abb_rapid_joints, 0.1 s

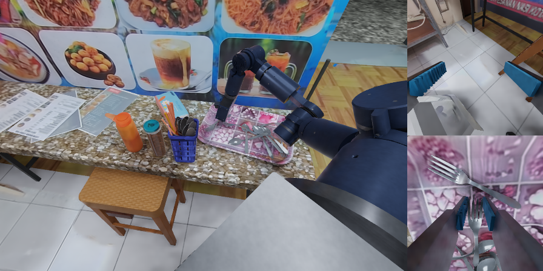R joints 142 -60 68 58 -140 96 -23, 546 -540 39, 14 6 -99, 41 -91 0, 23. L joints -81 -95 98 -77 28 22 -25, 580 421 -158, 75 1 -66, -1 -100 -3, 91. Torso joints 556. Base. Head -42 50. Camera 133 -55 682, 48 -43 -76, -67 -74 -1
T_ROB_R: MoveAbsJ [142.1,-60.3,68.0,58.0,-140.0,96.0,-23.0], vmax, fine, tool0;
T_ROB_R: g_MoveTo 23.1;
T_ROB_L: MoveAbsJ [-81.4,-95.1,98.4,-76.6,27.9,22.2,-24.7], vmax, fine, tool0;
T_ROB_L: g_MoveTo 91.4;
Set_torso [556.5];
Set_base [0.0,0.0,0.0];
Set_head [-42.0,49.9];

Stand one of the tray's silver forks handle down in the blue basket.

T_ROB_R: MoveAbsJ [144.1,-61.6,67.2,55.3,-140.6,95.4,-23.2], vmax, fine, tool0;
T_ROB_R: g_MoveTo 0.0;
Set_head [-41.9,49.9];
